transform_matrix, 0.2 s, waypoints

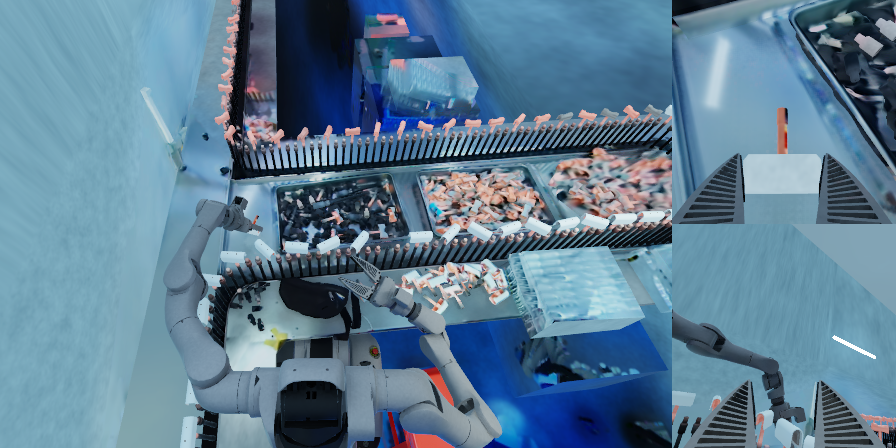R 382 -97 325, 40 82 40, 85 -50 17, 70. L 726 309 50, 41 -14 -90, -30 -95 1, 88. Camera -120 -38 1347, 55 -2 -83, -1 -100 1
right matrix: -0.342 0.848 0.404 0.382 -0.265 -0.500 0.825 -0.097 0.902 0.175 0.396 0.325; gripper: 0.070
left matrix: 0.862 -0.297 0.412 0.726 -0.262 -0.955 -0.140 0.309 0.435 0.012 -0.900 0.050; gripper: 0.088

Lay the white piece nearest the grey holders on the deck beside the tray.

right matrix: -0.341 0.848 0.405 0.381 -0.265 -0.500 0.824 -0.096 0.902 0.174 0.395 0.325; gripper: 0.072
left matrix: 0.860 -0.301 0.412 0.724 -0.270 -0.954 -0.134 0.311 0.434 0.003 -0.901 0.028; gripper: 0.083
